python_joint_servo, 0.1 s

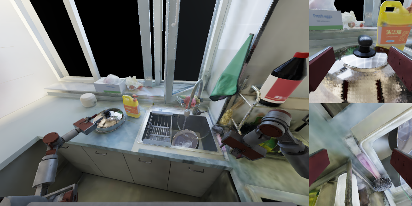R joints 136 -43 -111 -116 61 121 -99, 385 -436 313, 25 -2 -97, 65 75 16, 84. L joints -103 -82 68 -88 -79 53 70, 679 493 339, 88 -48 -4, -48 -88 0, 71. Torso joints 112. Base. Camera 55 0 912, 82 2 -58, 0 -100 -3
right.servo_j([2.381, -0.758, -1.943, -2.033, 1.072, 2.103, -1.736])
right.gripper.move(0.084)
left.servo_j([-1.804, -1.424, 1.194, -1.542, -1.375, 0.923, 1.228])
left.gripper.move(0.071)
torso.move(0.112)
base.move(0.000, 0.000, 0.000)

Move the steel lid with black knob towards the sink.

left.servo_j([-1.806, -1.459, 1.210, -1.558, -1.321, 0.879, 1.205])
left.gripper.move(0.070)
